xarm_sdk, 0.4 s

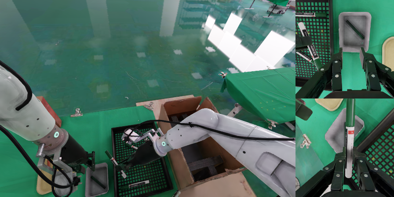R 381 -9 147, 2 67 -74, 63 -58 -51, 13. L 381 105 194, -9 -12 -99, -7 99 -11, 32. Camera 221 -57 778, 63 -18 -75, -19 -98 7
right.set_servo_cartesian([381.4, -8.9, 147.3, -145.3, -25.9, 30.8])
right.set_gripper_position(113)
left.set_servo_cartesian([380.6, 104.7, 194.2, -173.4, -5.8, -176.9])
left.set_gripper_position(282)

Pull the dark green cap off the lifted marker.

right.set_servo_cartesian([371.4, 33.5, 158.9, -130.2, -25.1, 12.4])
right.set_gripper_position(0)
left.set_servo_cartesian([393.4, 127.8, 214.2, -173.9, -3.0, -193.7])
left.set_gripper_position(284)
